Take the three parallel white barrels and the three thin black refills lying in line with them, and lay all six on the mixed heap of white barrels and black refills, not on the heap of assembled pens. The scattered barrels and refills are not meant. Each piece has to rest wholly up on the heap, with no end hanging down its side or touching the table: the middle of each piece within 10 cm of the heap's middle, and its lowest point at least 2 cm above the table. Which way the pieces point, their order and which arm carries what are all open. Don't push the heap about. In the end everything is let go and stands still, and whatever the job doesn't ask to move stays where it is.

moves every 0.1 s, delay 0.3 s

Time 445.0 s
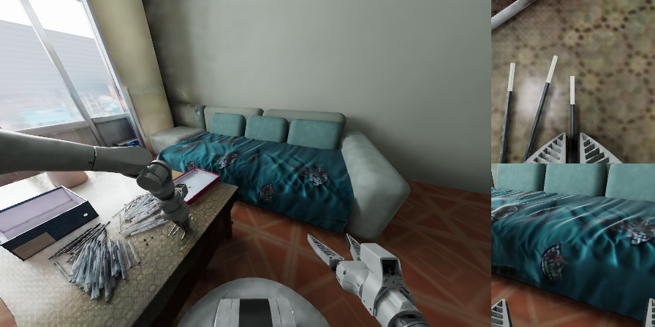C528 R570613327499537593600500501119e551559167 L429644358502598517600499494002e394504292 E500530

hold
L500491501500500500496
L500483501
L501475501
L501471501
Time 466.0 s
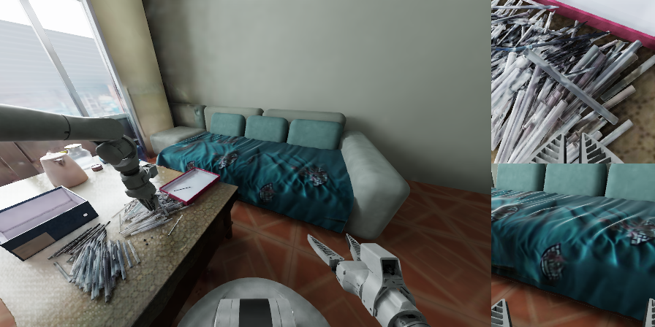C528 R570613327499537593600500501119e551559167 L393627369494598517599507490012e396496290 E500530

L526511492500501497500
L523511492
L518510493500501498500e494509498
L511507496e495508498
L505510495
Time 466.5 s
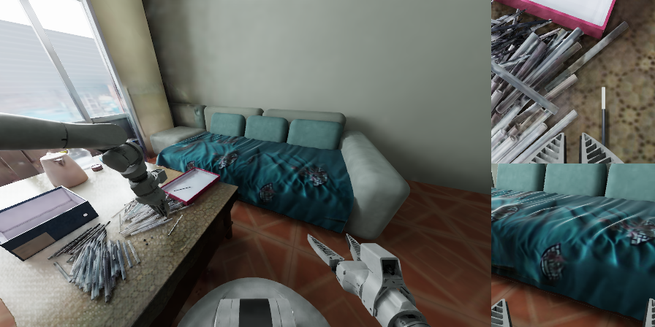C528 R570613327499537593600500501119e551559167 L406631364501598518599501487012e393498287 E500530

L504510496
L506510498
L506509498
L505507498
L504506499
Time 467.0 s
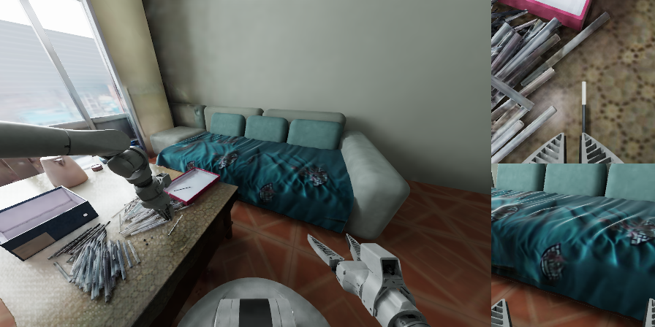C528 R570613327499537593600500501119e551559167 L411635362503598518599499486012e392500286 E500530

L504506499
L504506499
L504506499
L502504499
L501503499
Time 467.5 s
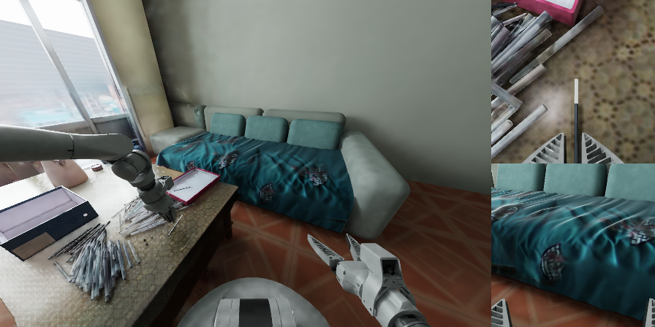C528 R570613327499537593600500501119e551559167 L413637361503598518599499486012e392501287 E500530

hold
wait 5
L499504501
L498507502
L498509503
L498508503
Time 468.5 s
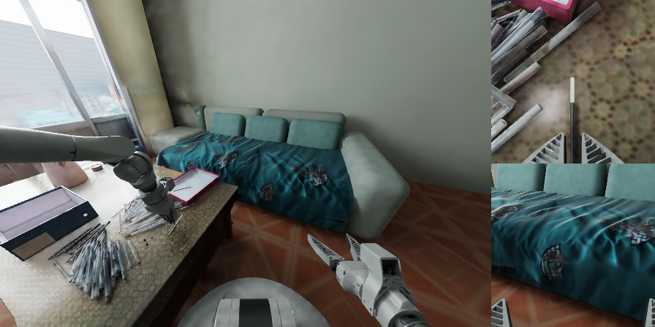C528 R570613327499537593600500501119e551559167 L414639361503598517599499487012e392502288 E500530

L499505503
L499504503
L499504503
L499503503
L499502503
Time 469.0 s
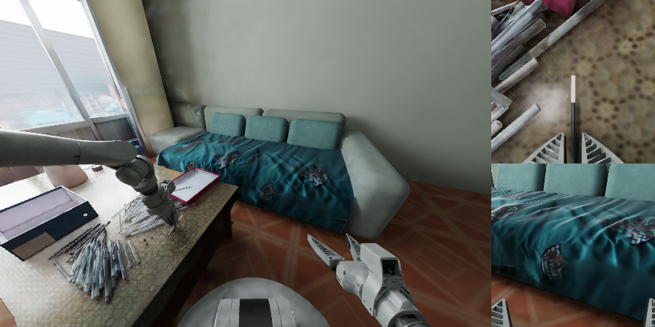C528 R570613327499537593600500501119e551559167 L414642361503598517599499487012e393503289 E500530

L499502503
L499502503
L499502503
L499501503
L499501503
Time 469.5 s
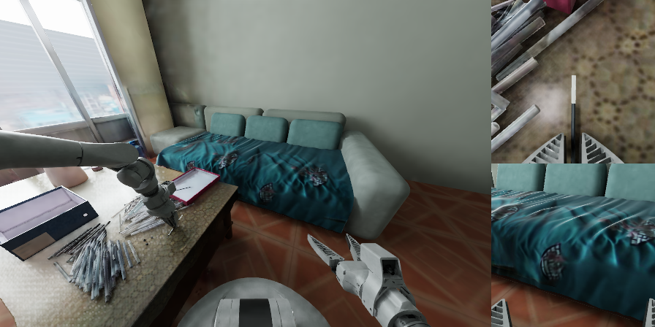C528 R570613327499537593600500501119e551559167 L414644361503598517599499487012e393504290 E500530

L499501503
L500500500
hold
hold
hold
hold
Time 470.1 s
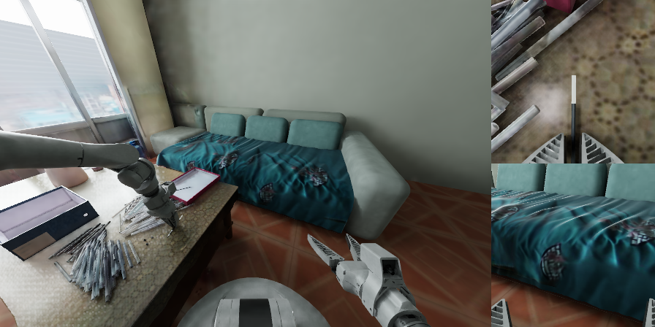C528 R570613327499537593600500501119e551559167 L414644361503598517599499487012e393504290 E500530

L499501502
L499501503
L499501503500500500494
L499501503500500500494
L499499502
L499499501
hold
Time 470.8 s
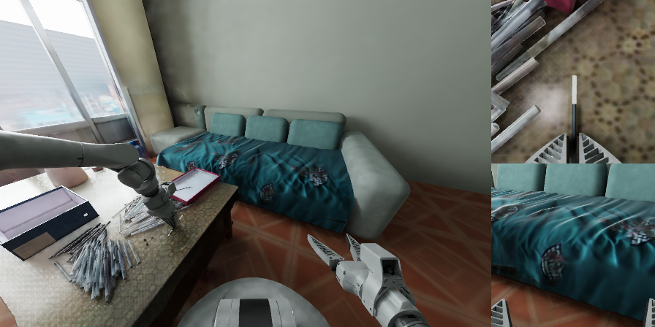C528 R570613327499537593600500501119e551559167 L414644362503598517599499487003e393504290 E500530

hold
L499490501500500500496
L499482501
L500474502
L501471502
L501481502
L501492502
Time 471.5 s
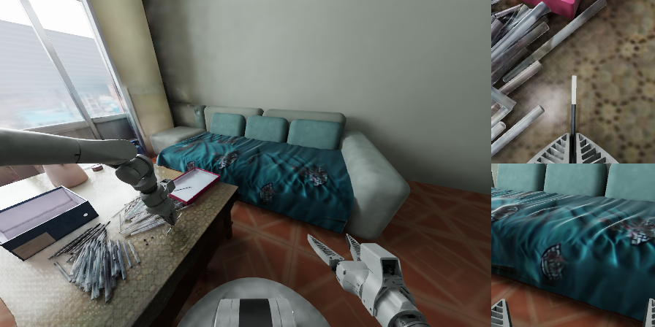C528 R570613327499537593600500501119e551559167 L413640362503599517599499487002e393502289 E500530

L501498500
hold
hold
hold
hold
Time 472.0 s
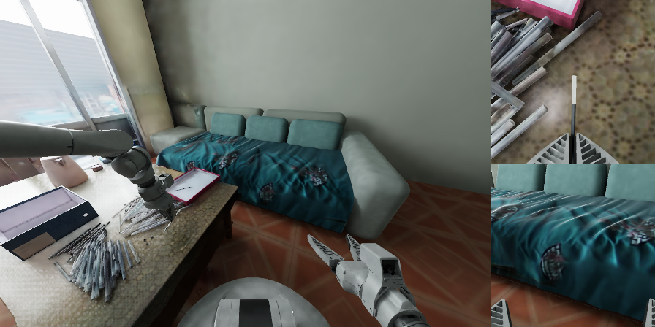C528 R570613327499537593600500501119e551559167 L413634362503598517599499487002e393499287 E500530

L491489505500499501499
L482479510500498502499
L473479515501498504499
L469484516501498504499
L466488517501497504498
L479493511500498503499
L478496511500498503498
L471497513500498504498
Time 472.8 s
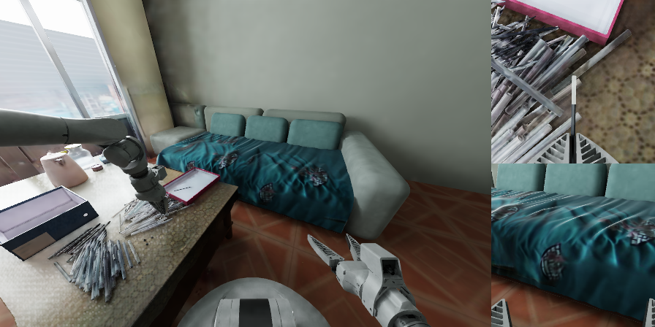C528 R570613327499537593600500501119e551559167 L401625368498598518600504491002e394497288 E500530

L464497516500497505498
L479499509500498503498
L478500509500498503498
L471500513500498504499
L465500516500497505499
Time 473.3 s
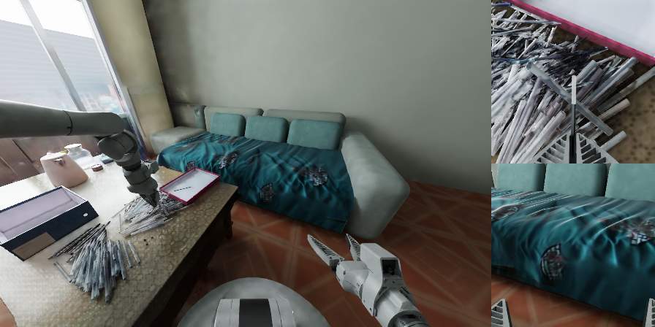C528 R570613327499537593600500501119e551559167 L389623374492598518599509495002e398496292 E500530

L466501515500497504499
L465502515500498504498
L473503511499498503499
L477504510
L475505510
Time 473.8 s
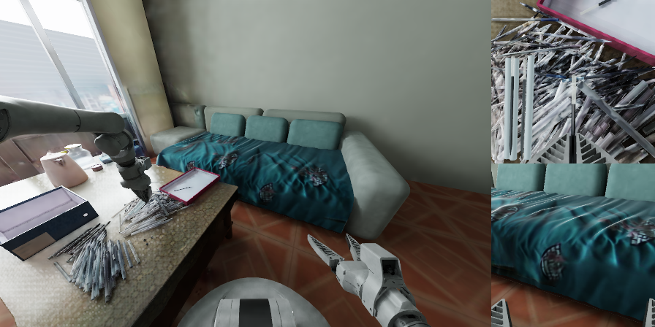C528 R570613327499537593600500501119e551559167 L374622381486597519599515500002e404499299 E500530

L474509510
L477511510
L483515507
L487517505
L492516502
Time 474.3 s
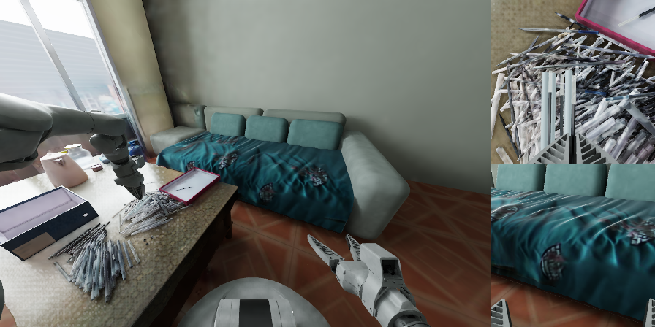C528 R570613327499537593600500501119e551559167 L363624386485597518599515501002e411506308 E500530

L495514500
L497511500
L498509500
L499507500e498501500
L499505501e498500499
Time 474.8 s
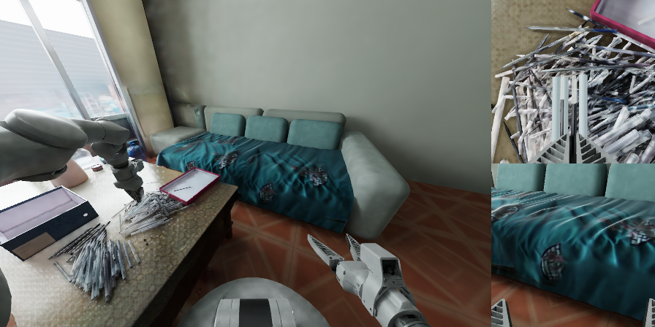C528 R570613327499537593600500501119e551559167 L359630387484597517599516501002e415514312 E500530

L496505496499500501514
L497504495499500501512
L498502498500500501509
Le504499502
Le506501503
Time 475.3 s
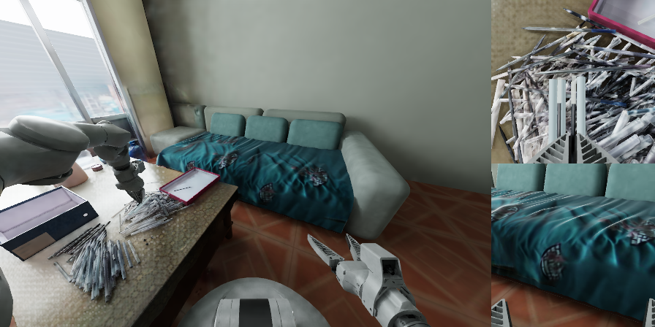C528 R570613327499537593600500501119e551559167 L359632387484597517599517501012e415515312 E500530

L502496507
L500493499500500500528
L495488491499500501528
L497480488500500501516
L497477483
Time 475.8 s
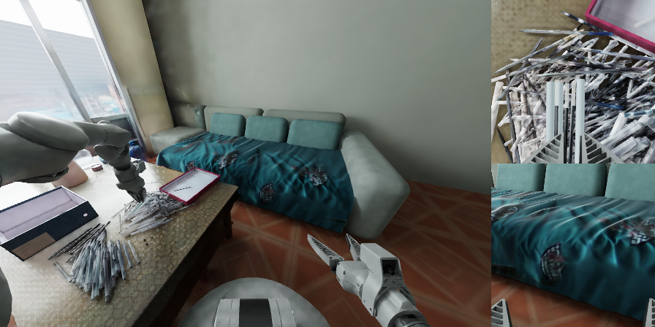C528 R570613327499537593600500501119e551559167 L360631388484597518599516500024e414512310 E500530

L500476478
L501477474
L501480474
L502484474
L502493482
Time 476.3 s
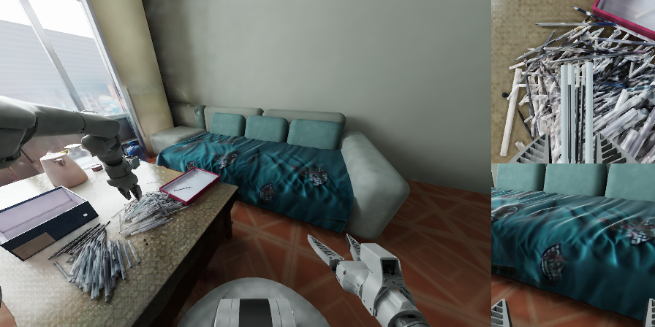C528 R570613327499537593600500501119e551559167 L359620380482597518598519499039e406501302 E500530

L503501490499498498500
L502505493
L502506493
L503507492
L503508492
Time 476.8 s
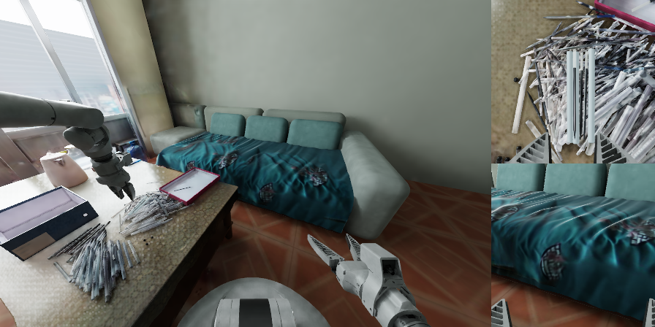C528 R570613327499537593600500501119e551559167 L359614376482596519598518500039e400495293 E500530

L501503497
hold
hold
hold
hold
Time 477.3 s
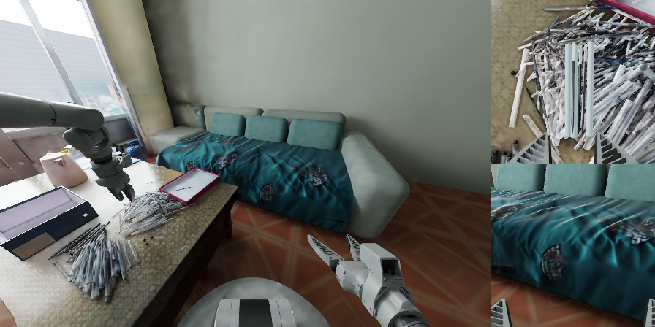C528 R570613327499537593600500501119e551559167 L359615374483597518598517501039e400495294 E500530

hold
hold
hold
hold
hold
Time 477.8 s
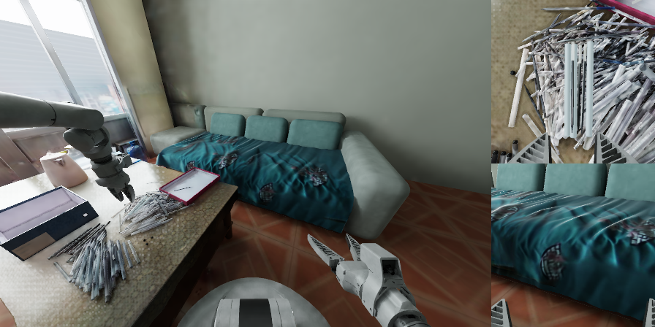C528 R570613327499537593600500501119e551559167 L359616374483597518599517501039e400495294 E500530

hold
hold
hold
hold
hold
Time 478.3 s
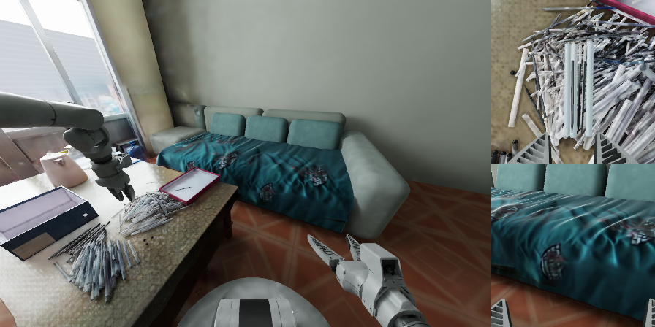C528 R570613327499537593600500501119e551559167 L359616374483597518599517501039e400495294 E500530

hold
hold
hold
hold
hold
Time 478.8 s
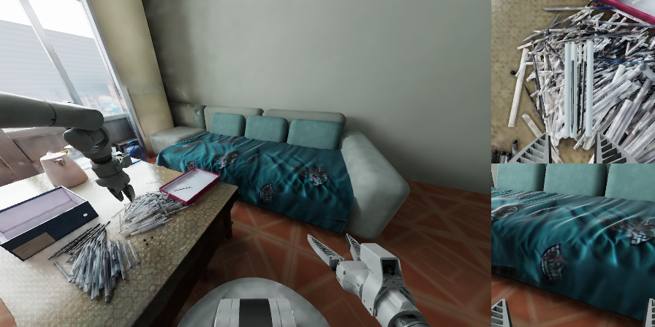C528 R570613327499537593600500501119e551559167 L359616374483597518599517501039e400495294 E500530

done
